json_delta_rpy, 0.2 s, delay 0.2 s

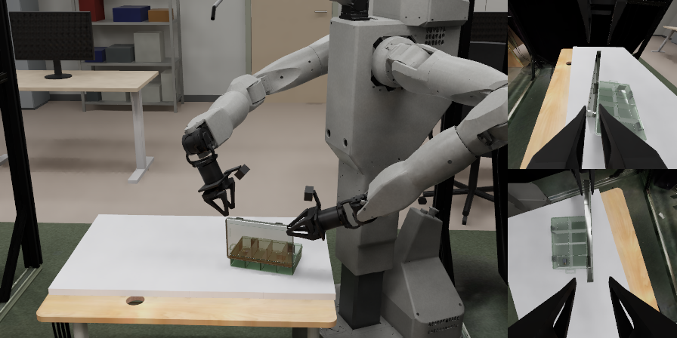R 596 230 202, -35 24 -91, 63 78 -4, 51. L 448 334 157, 79 -48 -38, -49 -87 7, 20. Camera 1061 1694 881, -33 -88 -34, -94 35 0

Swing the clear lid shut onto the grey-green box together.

{"right": {"position": {"x": -9.3, "y": 1.1, "z": -15.5}, "rotation": {"roll": -0.5, "pitch": 0.6, "yaw": 0.3}, "grip": 0.39}, "left": {"position": {"x": -1.0, "y": 1.2, "z": 1.0}, "rotation": {"roll": 0.1, "pitch": -0.1, "yaw": 0.0}}}
